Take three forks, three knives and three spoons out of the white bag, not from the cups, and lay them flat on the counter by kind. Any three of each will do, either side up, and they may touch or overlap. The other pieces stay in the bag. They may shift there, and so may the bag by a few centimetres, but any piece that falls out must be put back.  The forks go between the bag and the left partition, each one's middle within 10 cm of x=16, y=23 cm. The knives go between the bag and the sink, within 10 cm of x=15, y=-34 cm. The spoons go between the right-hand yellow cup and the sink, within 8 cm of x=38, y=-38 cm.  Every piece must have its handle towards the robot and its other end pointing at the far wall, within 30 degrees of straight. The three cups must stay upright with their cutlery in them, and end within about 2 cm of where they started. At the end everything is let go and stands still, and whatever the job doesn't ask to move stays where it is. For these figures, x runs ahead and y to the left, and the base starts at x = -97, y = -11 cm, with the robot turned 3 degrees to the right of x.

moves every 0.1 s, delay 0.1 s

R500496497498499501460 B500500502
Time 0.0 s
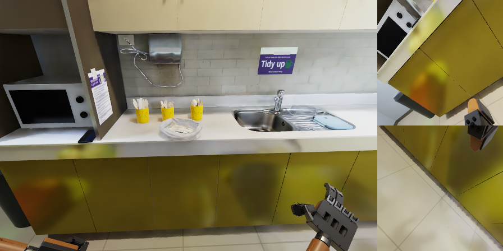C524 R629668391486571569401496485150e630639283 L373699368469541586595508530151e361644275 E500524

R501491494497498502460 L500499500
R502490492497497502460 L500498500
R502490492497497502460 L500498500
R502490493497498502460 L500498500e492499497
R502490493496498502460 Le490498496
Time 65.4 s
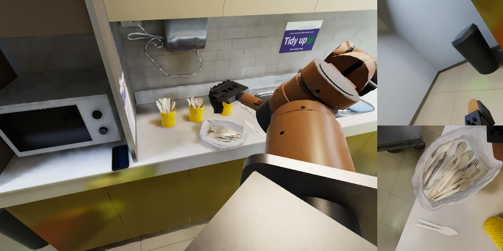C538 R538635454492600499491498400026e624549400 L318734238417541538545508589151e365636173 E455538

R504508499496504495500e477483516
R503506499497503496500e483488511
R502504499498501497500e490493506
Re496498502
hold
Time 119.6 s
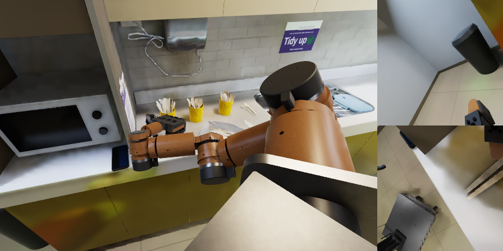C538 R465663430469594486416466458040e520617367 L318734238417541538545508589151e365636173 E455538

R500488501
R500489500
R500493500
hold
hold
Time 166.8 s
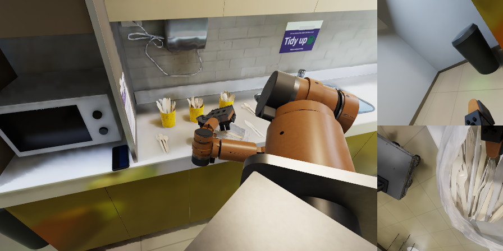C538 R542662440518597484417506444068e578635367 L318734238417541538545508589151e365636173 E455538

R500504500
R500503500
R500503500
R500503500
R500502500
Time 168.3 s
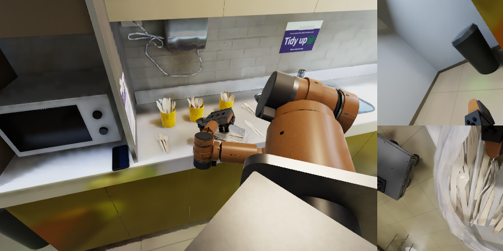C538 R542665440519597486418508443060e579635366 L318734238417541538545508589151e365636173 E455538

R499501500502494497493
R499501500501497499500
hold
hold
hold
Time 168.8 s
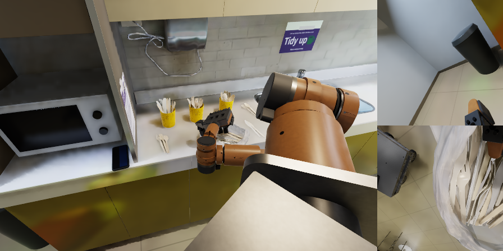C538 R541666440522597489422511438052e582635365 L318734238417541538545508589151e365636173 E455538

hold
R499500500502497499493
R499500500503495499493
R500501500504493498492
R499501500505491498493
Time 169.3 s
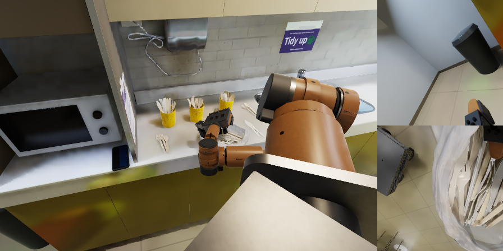C538 R541666440523597494425514435041e585634364 L318734238417541538545508589151e365636173 E455538

R500501500503492499500
R501500500501497499500
hold
hold
hold
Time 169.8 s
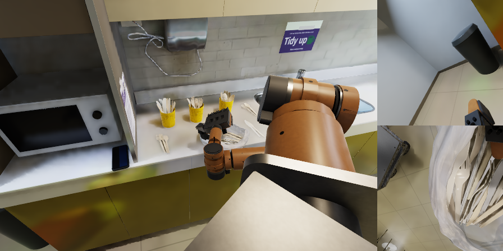C538 R540666440525597499431517430037e590633364 L318734238417541538545508589151e365636173 E455538

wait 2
R500497500
R500494500
R499492500
R500491500
R500490500
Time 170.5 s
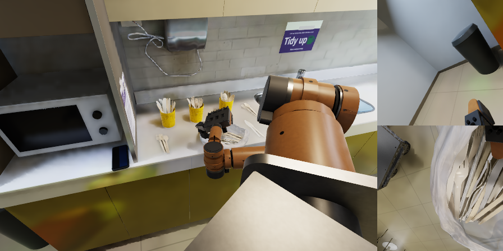C538 R540664440525597499431518430037e590633364 L318734238417541538545508589151e365636173 E455538

R500490500
R499490501
R499490501
R500489500500500500490
R500488500500500500490
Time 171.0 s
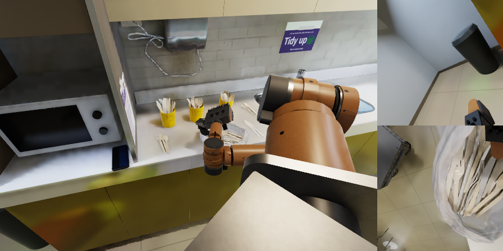C538 R540658440526597499431518430032e590633365 L318734238417541538545508589151e365636173 E455538

R500493500
R500498500
hold
hold
R500499502500499501500e502499502
R499496507502498502500e506496506
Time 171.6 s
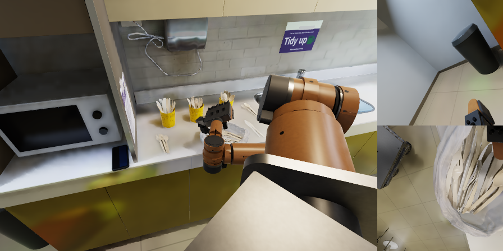C538 R540656440525597499431517429027e590632366 L318734238417541538545508589151e365636173 E455538

R499493512504498503500e510493512
R499489517506496504500e515488517
R498486521507494504500e521483522
R497484523507492504500e524478526
R494482523508491505500e526473529
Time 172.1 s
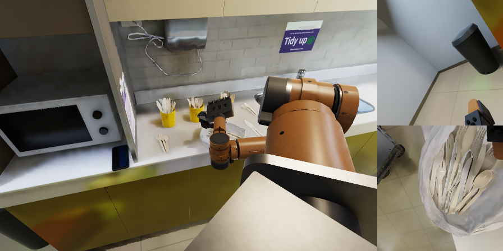C538 R539651448517598510436519426027e598626375 L318734238417541538545508589151e365636173 E455538

R493482522507489505500e527467531
R492482519506487505500e528460532
R492484515505487504500e525455532
R491487512503486503500e521450532
R491490508500485503500e518445531
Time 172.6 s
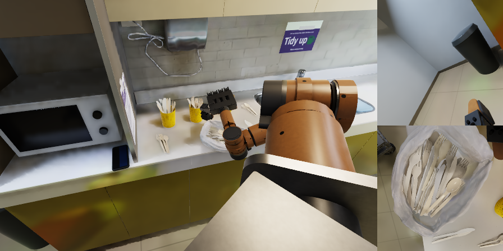C538 R534642458501597522451520415027e610606391 L318734238417541538545508589151e365636173 E455538

R493494503498485502500e513442529
R497498499497487500500e506440526
R500501497495488499500e499441524
R502503495494489498500e495441521
R507504494493491497500e489444518
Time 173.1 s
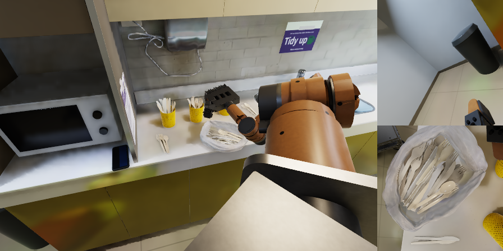C538 R530641458492599514473512404027e614575405 L318734238417541538545508589151e365636173 E455538

R509505494492493497500e485447514
R511506494493494496500e481452512
R512505495493496496500e480458509
R513503496494497496500e480463506
R512502497495498497500e481470504
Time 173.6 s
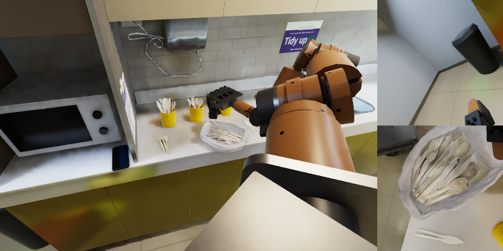C538 R535643455495600499484498401027e606550411 L318734238417541538545508589151e365636173 E455538

R511502498496499497500e484477503
R508501499497500498500e488484502
R504499500e494491501
R501499500e498496501
hold
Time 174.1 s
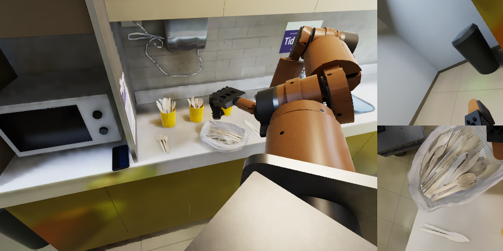C538 R539644454498600493485493401027e600541413 L318734238417541538545508589151e365636173 E455538

hold
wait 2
R499500500e500500500
R496499500501500500500e503504500
R492496501503500501500e507510499
R488494503504501503500e511516499
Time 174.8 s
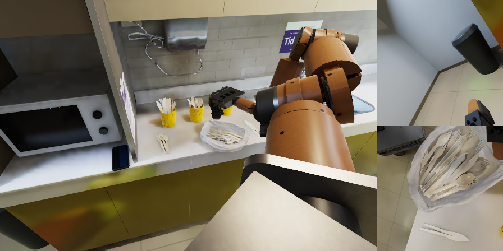C538 R538643454499600495485495401027e601542412 L318734238417541538545508589151e365636173 E455538

R486492504504502504500e514521498
R484490505505503504500e515526497
R485488507506505504500e515532496
R484485508507506505500e515537495
R487483508507507505500e514542493
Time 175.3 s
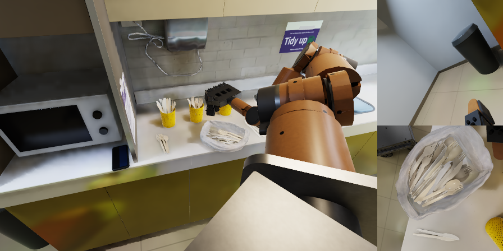C538 R531638457493600506479504402027e608556411 L318734238417541538545508589151e365636173 E455538

R490483508506509505500e512544491
R495484509505511505500e508548489
R499485509504512504500e505550487
R504488507503513503500e500552485
R507492504500514502500e495553483
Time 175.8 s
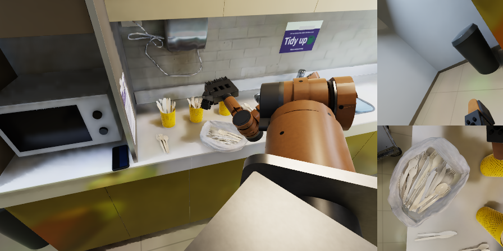C538 R529629462490598519460514409027e612580405 L318734238417541538545508589151e365636173 E455538

R511497502498515501500e490552482
R513502498496515501500e485550481
R515508493494515501500e482547479
R515513489492514500500e479544478
R513516486490512499500e476540477
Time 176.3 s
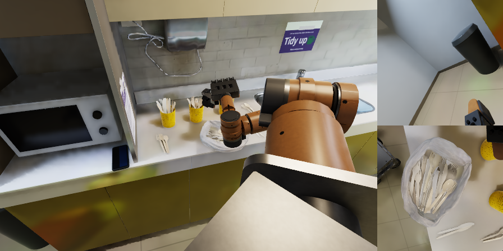C538 R537630461497599515437510423027e606606395 L318734238417541538545508589151e365636173 E455538

R511518483489511498500e475536478
R509520480488509498500e475531479
R507520478488507499500e477526479
R505519478489506499500e478522481
R503517480490504498500e480517484
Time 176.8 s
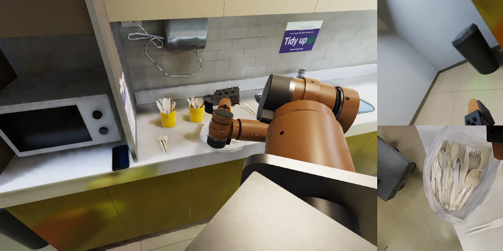C538 R544640451503600494424498435027e594623384 L318734238417541538545508589151e365636173 E455538

R501514483492503498500e483513487
R500510487494502499500e487509491
R499505493496501500500e493505495
R499501498e497502498
hold
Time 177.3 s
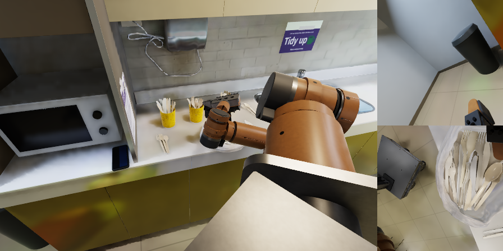C538 R545645445505598482421493438027e587629378 L318734238417541538545508589151e365636173 E455538

hold
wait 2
R501499502501502500500e496502498
R505497506502508501500e483507494
R509497508502515501500e467512489
R510501505501520500500e454514485
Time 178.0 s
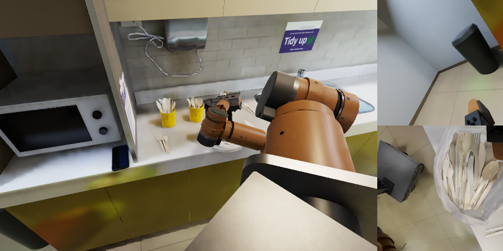C538 R547644446503599484416494446027e581630376 L318734238417541538545508589151e365636173 E455538

R507506496499521498500e447512482
R501511486495519497500e445508480
R495513480493515496500e449503481
R492511479493510496500e459500483
R492506486495505498500e475499489
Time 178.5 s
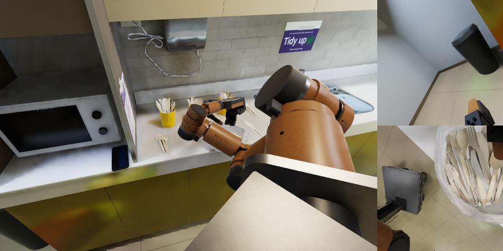C538 R549648441504597478403498476027e557635368 L318734238417541538545508589151e365636173 E455538

R496502495e490499496
hold
hold
hold
hold
R499502499500500499540
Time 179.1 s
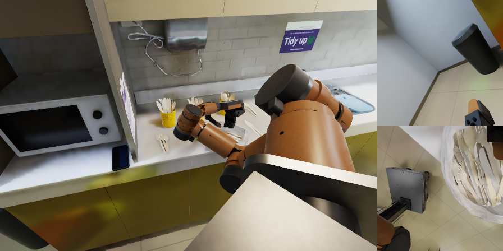C538 R547649439504597474402498479027e551635365 L318734238417541538545508589151e365636173 E455538

R499503499500500499540
R500504500500500500518
R500505500
R500507500
R500509500e507500502
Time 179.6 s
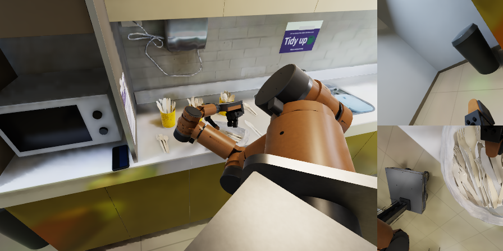C538 R547651439504597475402499479071e552635365 L318734238417541538545508589151e365636173 E455538

R500510500e508500503
R501509500
R501509500
R500509500
R500505500
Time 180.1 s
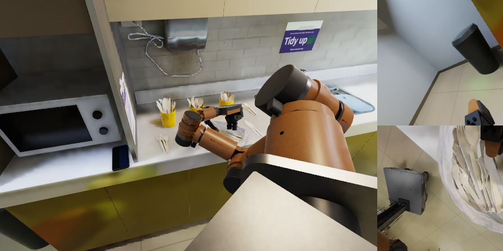C538 R547656439504597475402499479071e554636364 L318734238417541538545508589151e365636173 E455538

R501505499
R501507500
R500506500e505499504
R500505500e505499505
R501504500
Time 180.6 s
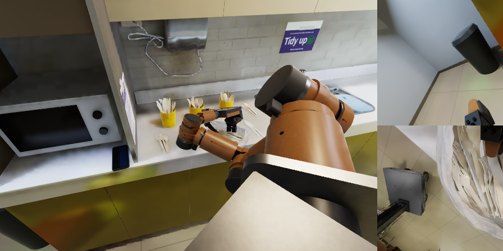C538 R547660439504597474402498479071e556636364 L318734238417541538545508589151e365636173 E455538

R500505500
R500504500
R500504500
R500504500
R501503500
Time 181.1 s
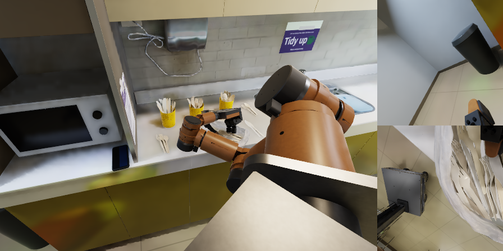C538 R547662439504597475402499479071e557636364 L318734238417541538545508589151e365636173 E455538

R501502500
R500502499
R500503499e504499505
R500502500e505499506
R500500500
